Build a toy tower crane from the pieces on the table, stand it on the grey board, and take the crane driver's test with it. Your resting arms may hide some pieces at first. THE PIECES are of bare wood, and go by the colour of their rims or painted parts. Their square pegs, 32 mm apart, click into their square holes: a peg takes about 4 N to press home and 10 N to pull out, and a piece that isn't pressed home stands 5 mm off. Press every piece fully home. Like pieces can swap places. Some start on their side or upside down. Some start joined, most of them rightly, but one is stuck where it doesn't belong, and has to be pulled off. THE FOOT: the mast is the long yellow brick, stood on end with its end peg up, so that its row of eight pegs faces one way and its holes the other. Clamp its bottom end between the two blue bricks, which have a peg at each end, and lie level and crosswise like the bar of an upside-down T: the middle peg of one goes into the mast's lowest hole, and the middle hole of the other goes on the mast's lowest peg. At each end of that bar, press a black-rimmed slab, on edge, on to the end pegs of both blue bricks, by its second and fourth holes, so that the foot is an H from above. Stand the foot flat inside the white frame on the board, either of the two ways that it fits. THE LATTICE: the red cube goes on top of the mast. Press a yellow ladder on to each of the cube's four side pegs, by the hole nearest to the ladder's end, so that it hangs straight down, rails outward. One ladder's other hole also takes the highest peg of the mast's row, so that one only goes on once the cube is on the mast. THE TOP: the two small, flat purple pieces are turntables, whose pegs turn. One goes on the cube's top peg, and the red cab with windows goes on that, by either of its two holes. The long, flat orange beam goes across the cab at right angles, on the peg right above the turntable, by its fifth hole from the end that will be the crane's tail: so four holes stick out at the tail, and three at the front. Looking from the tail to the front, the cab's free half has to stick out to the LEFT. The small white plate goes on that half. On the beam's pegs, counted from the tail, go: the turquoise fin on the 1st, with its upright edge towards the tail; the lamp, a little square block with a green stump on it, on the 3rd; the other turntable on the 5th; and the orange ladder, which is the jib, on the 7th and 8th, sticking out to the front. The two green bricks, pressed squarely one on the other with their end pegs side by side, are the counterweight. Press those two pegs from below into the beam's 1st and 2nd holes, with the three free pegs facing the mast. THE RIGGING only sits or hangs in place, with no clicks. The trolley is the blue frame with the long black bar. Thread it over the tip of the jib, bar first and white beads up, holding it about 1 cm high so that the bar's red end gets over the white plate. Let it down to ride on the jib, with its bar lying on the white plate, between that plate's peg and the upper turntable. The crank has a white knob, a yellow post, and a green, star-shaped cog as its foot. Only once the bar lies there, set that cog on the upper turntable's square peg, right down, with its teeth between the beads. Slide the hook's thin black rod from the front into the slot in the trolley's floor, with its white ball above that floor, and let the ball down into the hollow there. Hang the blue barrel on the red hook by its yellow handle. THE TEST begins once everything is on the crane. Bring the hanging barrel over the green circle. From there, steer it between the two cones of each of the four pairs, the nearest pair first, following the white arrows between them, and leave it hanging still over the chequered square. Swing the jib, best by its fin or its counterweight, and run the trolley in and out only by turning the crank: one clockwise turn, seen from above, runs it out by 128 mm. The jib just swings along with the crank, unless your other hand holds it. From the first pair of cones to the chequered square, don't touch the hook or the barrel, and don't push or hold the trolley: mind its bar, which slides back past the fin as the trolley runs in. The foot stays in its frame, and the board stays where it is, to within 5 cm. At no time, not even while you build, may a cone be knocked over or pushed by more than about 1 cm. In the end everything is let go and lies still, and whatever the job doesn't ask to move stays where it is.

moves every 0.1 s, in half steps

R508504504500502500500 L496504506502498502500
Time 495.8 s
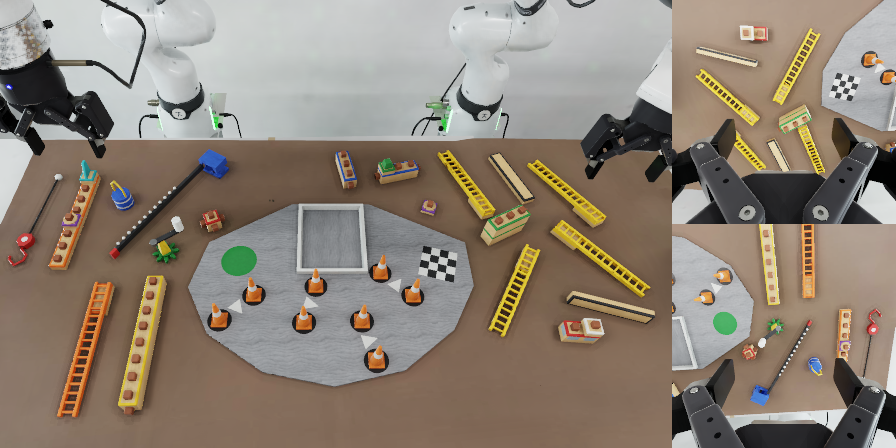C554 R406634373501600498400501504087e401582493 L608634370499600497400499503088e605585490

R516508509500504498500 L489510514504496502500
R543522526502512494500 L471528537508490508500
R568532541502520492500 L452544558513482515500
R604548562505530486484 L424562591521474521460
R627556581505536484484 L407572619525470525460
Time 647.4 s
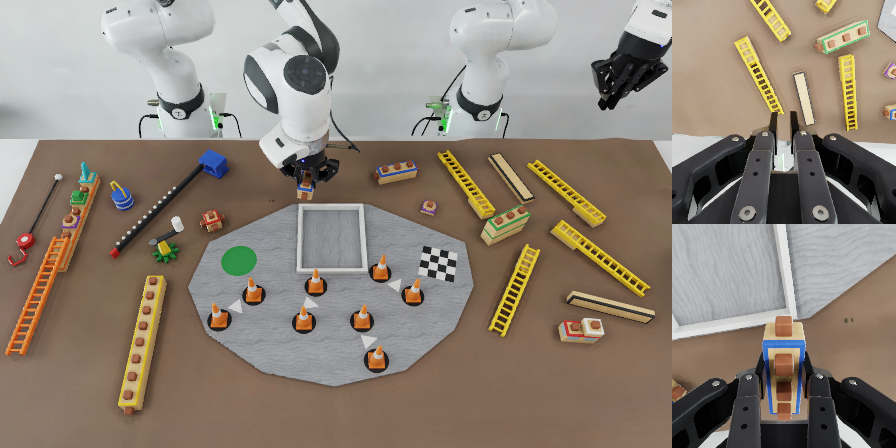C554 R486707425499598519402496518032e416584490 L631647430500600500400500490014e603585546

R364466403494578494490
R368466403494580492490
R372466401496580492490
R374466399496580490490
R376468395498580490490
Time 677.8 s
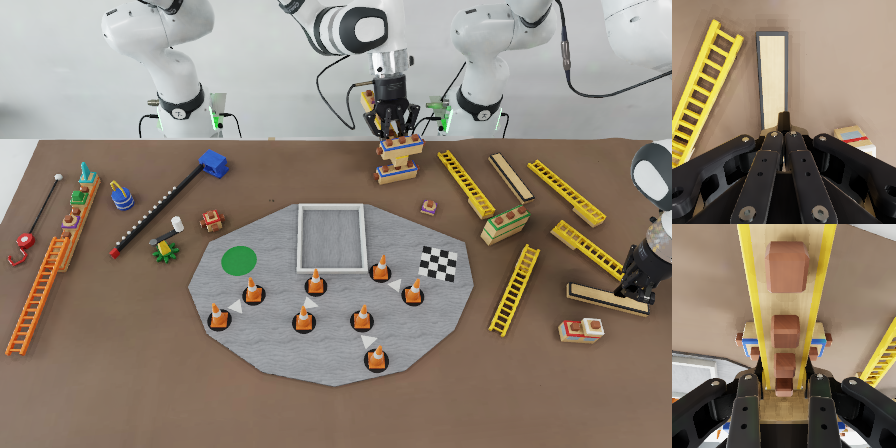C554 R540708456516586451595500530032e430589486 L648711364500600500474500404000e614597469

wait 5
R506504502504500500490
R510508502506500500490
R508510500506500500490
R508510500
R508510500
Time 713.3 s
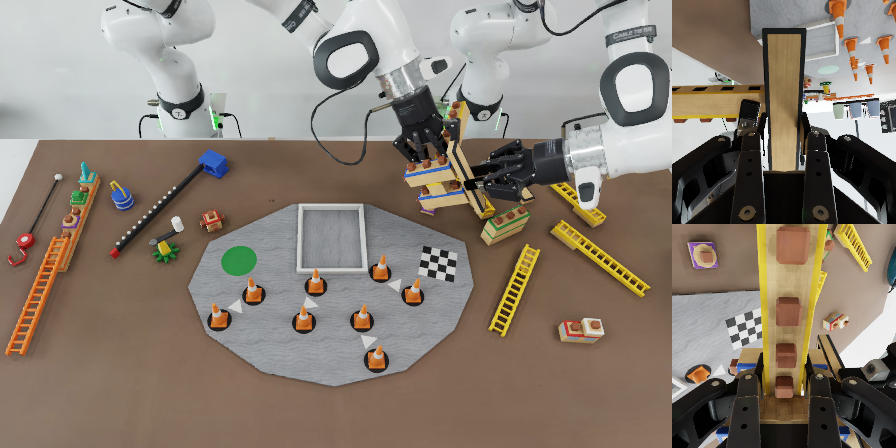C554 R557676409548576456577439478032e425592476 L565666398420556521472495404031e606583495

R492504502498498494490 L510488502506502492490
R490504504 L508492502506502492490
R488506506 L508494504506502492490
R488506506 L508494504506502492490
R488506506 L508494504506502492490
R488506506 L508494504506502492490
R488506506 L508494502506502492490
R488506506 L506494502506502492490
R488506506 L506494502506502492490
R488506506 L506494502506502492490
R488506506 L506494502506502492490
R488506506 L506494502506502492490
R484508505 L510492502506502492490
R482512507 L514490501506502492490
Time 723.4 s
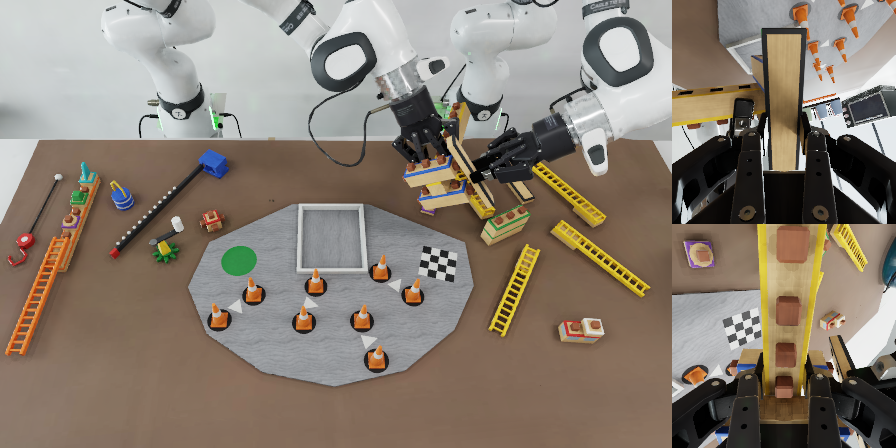C554 R557676408549575456576438479032e425592476 L566663399419558495489477403031e603580513

L493506486
R502498504 L497510484
R502498504 L495508486504504500490
R502498504 L491506486508510498490
R502498504 L493508486512514496490
R502498504 L496512488514520497490
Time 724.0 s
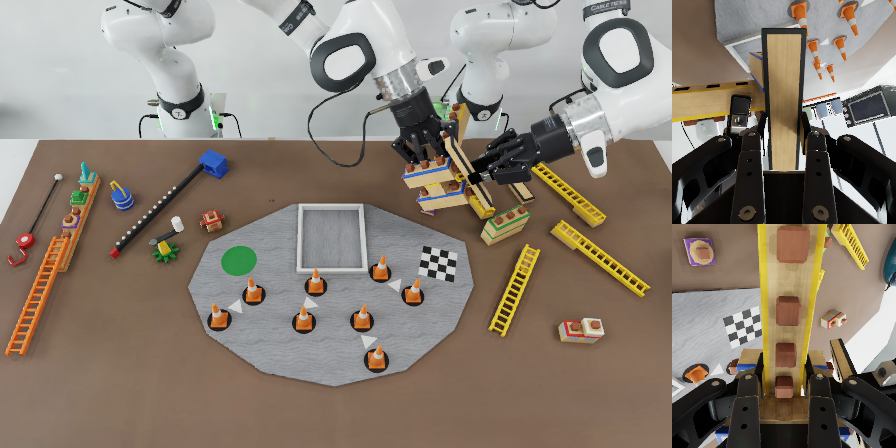C554 R557676408549575455576438478032e424592476 L564662397419558497488478403031e603580511

R506498508 L498514492516524493490
R506498510 L500512494518526493490
R506498510 L502514496518526491490
R506498510 L504518496518526491490
R506498508 L504520498518526491490
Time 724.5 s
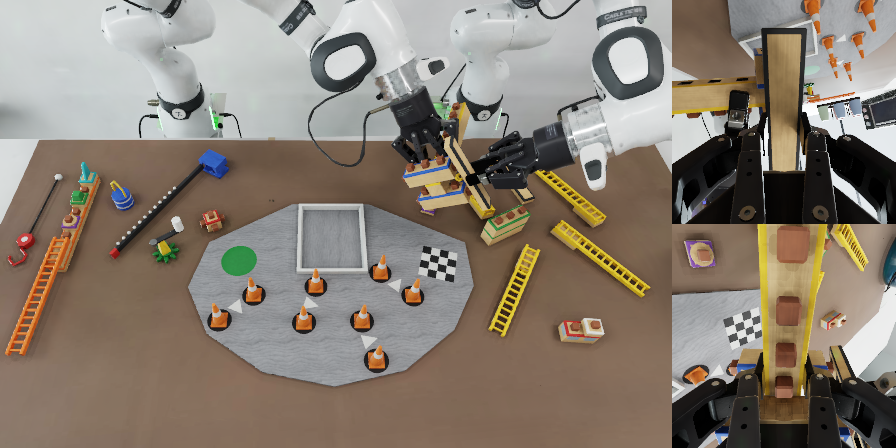C554 R557676409549575456576438478032e425592476 L563661396420559509478485404031e605581503

R504498504 L504520506518526491490
R500496498 L506520510516524491490
R498496494 L508520512516522491490
R498496494 L509520514512518490490
R498496494 L511520516510514492490
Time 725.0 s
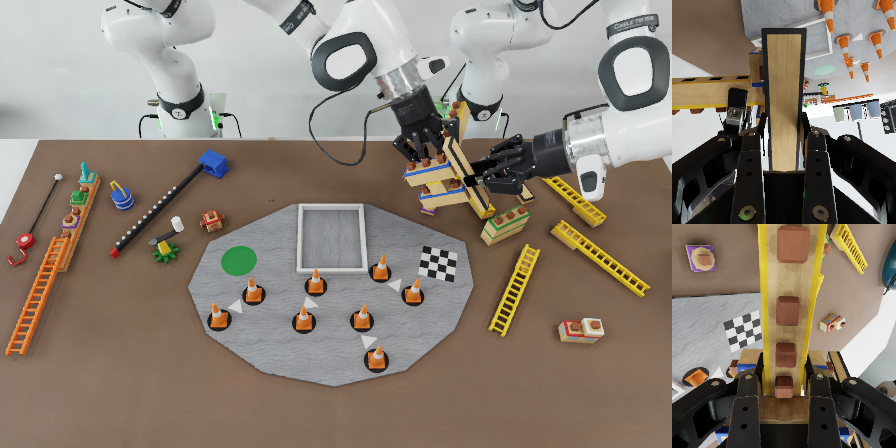C554 R558676410549575456576438479032e425592476 L563661396422560519470491405031e606583497

R498496494 L511520516508512492490
R498496494 L511520516508510494490
R498496494 L511520516508510494490
R498496494 L511520516508510494490
R498496494 L511520516508510494490
R498496494 L510520512506510494490
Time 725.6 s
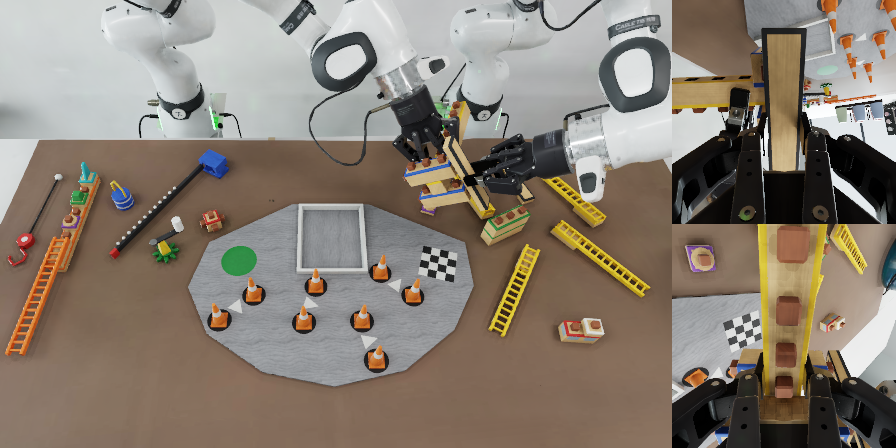C554 R558676410549575456576438479032e425592476 L563662397423560521468493405031e606583496

R498496494 L510520512506508494490
R498496494 L508518510504508496490
R498496494 L508516510504506496490
R498496496 L508516510502506496490
R500496496 L508514510502506496490
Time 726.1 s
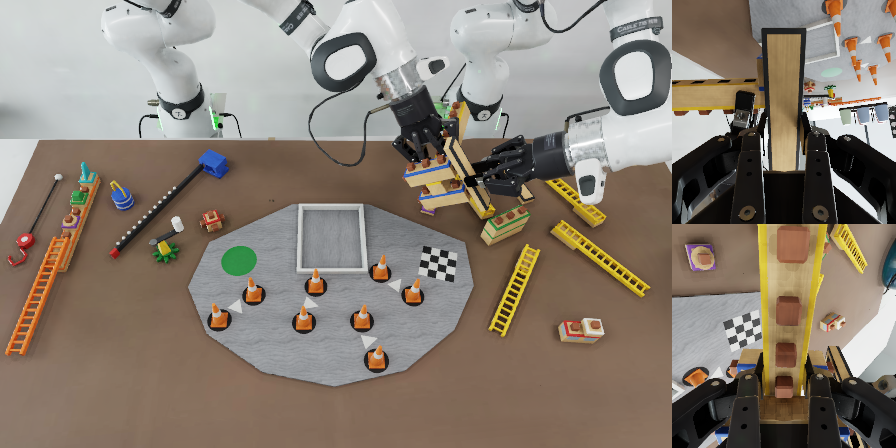C554 R557676409549575456576438479032e425592476 L564663397424561523467494406031e606583495

R508484496 L492518512
R516472495 L475520513
R524462493 L461524515502504500490
R532450491 L451528516504506502490
R536446491 L447528518504502508490
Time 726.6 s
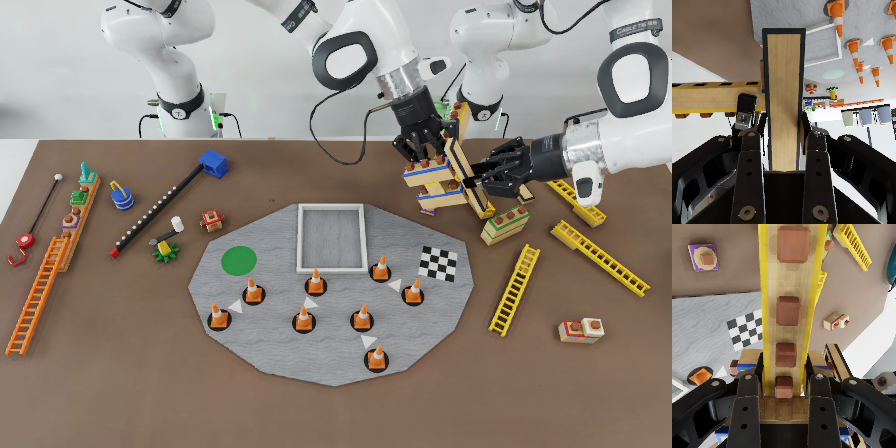C554 R557677409547577456576440476032e425592476 L563664397425561524466495406031e606583494

R540442492496496498490 L445528520506500512490
R542440492494494494490 L447526520502496512490
R544440492494492494490 L449524520498492510490
R546440492494492492490 L449524522494492506490
R548440494492492490490 L451522524492490500490
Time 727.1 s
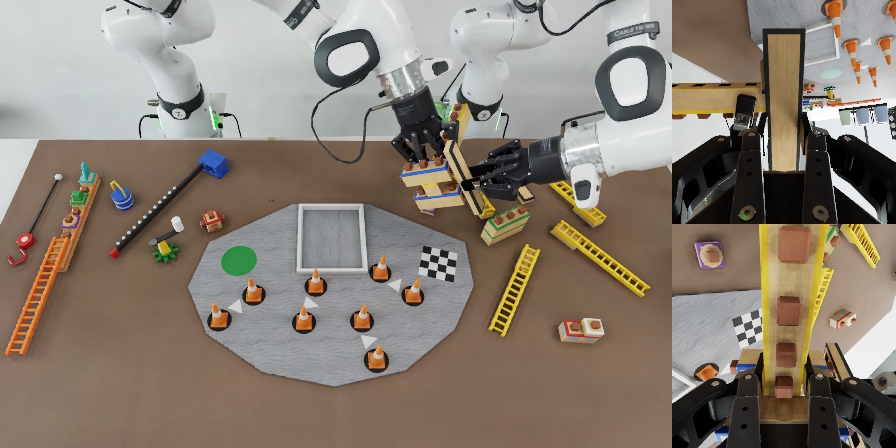C554 R556677409544578456577442474032e425592476 L563664396424561522468494406031e606583494

R550438494492490490490 L453520526492494494490
R550438496492490490490 L453520526492498490490
R550438496492490490490 L453520528498504490490
R550440498492490490490 L455522530504508488490
R550440498494490490490 L455524530508512492490
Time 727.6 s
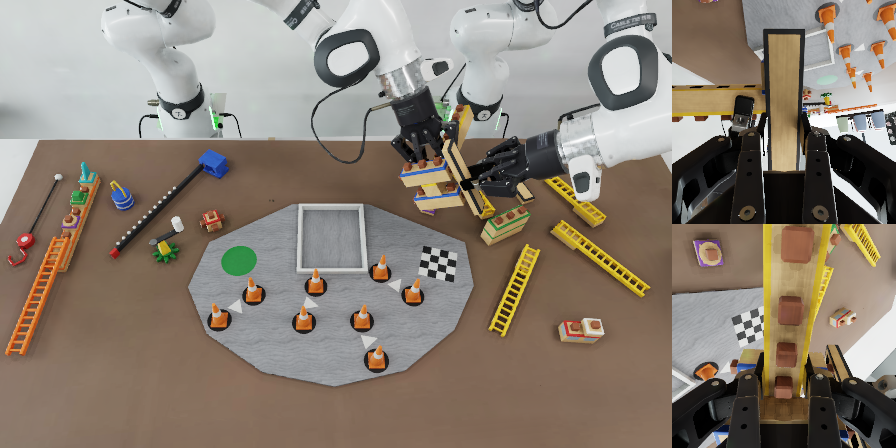C554 R556677408544578456577442474033e425592476 L562664396427566520468493406031e605583496

R550440498494490490490 L457526530512514496490
R550440498494490490490 L457526528516514505490
R550440498494490490490 L457528528518514513490
R550440498494490490490 L457528526515510517490
R550440498492490490490 L459526528513506521490
